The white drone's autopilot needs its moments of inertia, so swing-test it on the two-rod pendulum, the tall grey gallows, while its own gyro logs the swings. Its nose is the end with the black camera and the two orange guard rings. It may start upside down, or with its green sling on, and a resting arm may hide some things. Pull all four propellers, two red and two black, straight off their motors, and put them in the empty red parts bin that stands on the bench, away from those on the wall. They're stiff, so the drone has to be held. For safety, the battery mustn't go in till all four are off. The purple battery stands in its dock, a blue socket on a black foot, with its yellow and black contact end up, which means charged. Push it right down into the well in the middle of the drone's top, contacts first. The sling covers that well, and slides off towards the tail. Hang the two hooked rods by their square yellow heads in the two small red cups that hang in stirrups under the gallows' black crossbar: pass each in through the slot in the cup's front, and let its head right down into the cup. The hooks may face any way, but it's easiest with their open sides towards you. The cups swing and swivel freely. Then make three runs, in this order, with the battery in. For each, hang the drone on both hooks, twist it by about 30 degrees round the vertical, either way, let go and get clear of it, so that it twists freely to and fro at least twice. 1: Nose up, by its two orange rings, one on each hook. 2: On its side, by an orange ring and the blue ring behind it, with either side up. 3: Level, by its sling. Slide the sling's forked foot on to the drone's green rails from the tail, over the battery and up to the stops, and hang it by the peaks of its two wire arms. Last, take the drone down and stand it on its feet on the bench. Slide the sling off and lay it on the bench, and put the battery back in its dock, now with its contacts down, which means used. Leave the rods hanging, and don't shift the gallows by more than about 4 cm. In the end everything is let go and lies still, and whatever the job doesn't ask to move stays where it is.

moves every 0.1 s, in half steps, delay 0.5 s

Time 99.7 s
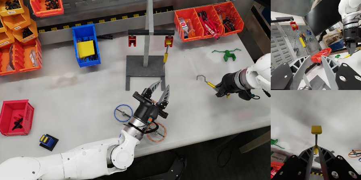C562 R580707365475592531430504429010e619606272 L526678352555478581578550461031e419663264

R437474481496478493490 L501514494505504524500
R437474481496476493490 L504512493507504524500
R436474483495476495490 L501516494506502526500
R442476486495480497490 L504512493505504522500
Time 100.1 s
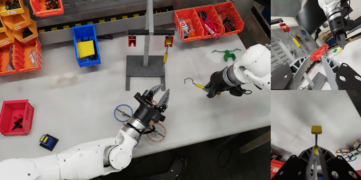C562 R567702361473594522443503418010e612602275 L527682351560486579566564461031e417660263

R451480489497482497490 L503508495504504517500e496494493
R461484491499486496490 L501508496503502515500e496496493
R469488491499490498490 L500504498504500511500
R475490492499490498490 L500502498504502509500
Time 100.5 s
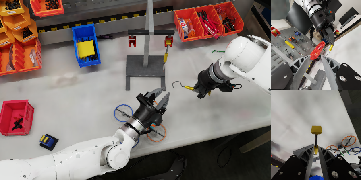C562 R554697357474596514457502410010e604599277 L528686349564495576552576462031e416656261

R481492495499492498490 L501504496502502509500
R484494496499494498490 L500502498501500506500
R492498498 L501506496502502511500
L503510497505502515500
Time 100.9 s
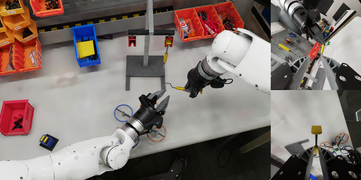C562 R545693354475597509468500405010e597597279 L529689348566501575541583463031e416654260

L503510497504502517500
L506512493504504519500
L503504497504502511500
hold
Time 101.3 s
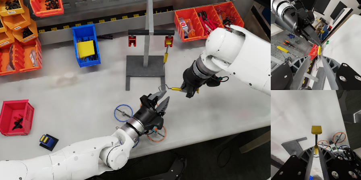C562 R541692353476597506472500404011e595597280 L529690347567504574536586463031e416653260

hold
hold
hold
L513500515498500501500
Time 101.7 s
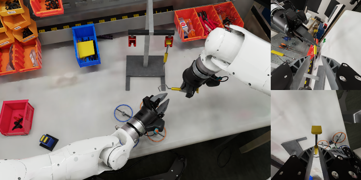C562 R541692353477597506473500404011e594597280 L530692346567510573525590465031e416650260

L523502526
L526498529498502500500
L514502518
L511500515
L513502515
L513502513498502501500
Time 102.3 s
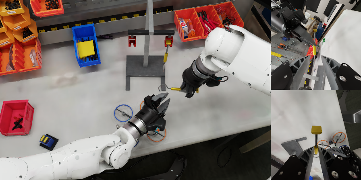C562 R541692353477597506473500404011e594597280 L531693347567511573524590464031e417650262

L509502512
L509498514
L509500512
L509502512
